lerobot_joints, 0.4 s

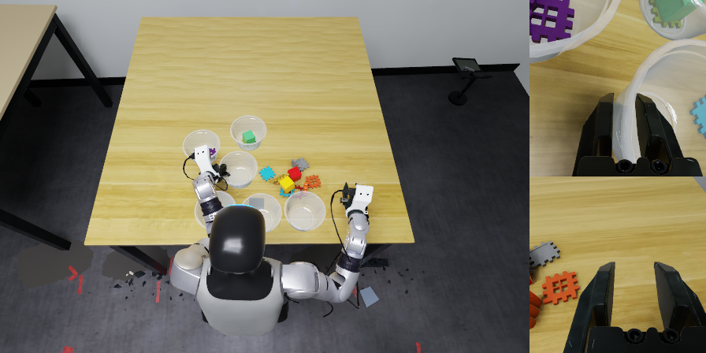R joints -11 -40 -36 -16 37 46 14, 330 -334 132, 96 -5 -27, -6 -100 -1, 29. L joints -68 -12 43 3 39 77 -32, 418 117 66, 73 -22 -64, 7 -92 39, 16. Camera -119 -49 1028, 46 1 -89, 4 -100 1
{"right_j1.pos": -10.6, "right_j2.pos": -39.7, "right_j3.pos": -36.0, "right_j4.pos": -16.2, "right_j5.pos": 37.4, "right_j6.pos": 45.7, "right_j7.pos": 13.6, "right_grip.pos": 36, "left_j1.pos": -68.4, "left_j2.pos": -12.1, "left_j3.pos": 42.6, "left_j4.pos": 2.8, "left_j5.pos": 38.6, "left_j6.pos": 77.2, "left_j7.pos": -32.4, "left_grip.pos": 19}

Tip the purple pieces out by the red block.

{"right_j1.pos": -10.6, "right_j2.pos": -39.7, "right_j3.pos": -36.0, "right_j4.pos": -16.2, "right_j5.pos": 37.4, "right_j6.pos": 45.7, "right_j7.pos": 13.6, "right_grip.pos": 37, "left_j1.pos": -68.8, "left_j2.pos": -11.6, "left_j3.pos": 42.8, "left_j4.pos": 3.0, "left_j5.pos": 38.4, "left_j6.pos": 77.1, "left_j7.pos": -32.6, "left_grip.pos": 37}
